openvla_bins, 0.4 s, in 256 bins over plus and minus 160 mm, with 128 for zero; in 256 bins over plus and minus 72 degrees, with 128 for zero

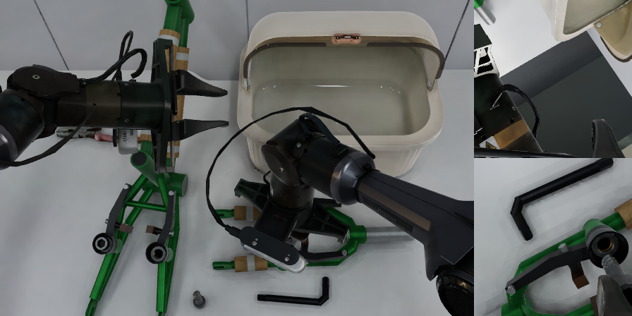R 76 113 791, 4 55 84, -88 -37 29, 20. L -28 -64 688, 89 1 46, -2 -100 5, 33. Camera 852, -5 -54 -84

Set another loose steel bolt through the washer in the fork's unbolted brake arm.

128 128 128 128 128 128 0 128 128 128 128 128 128 87
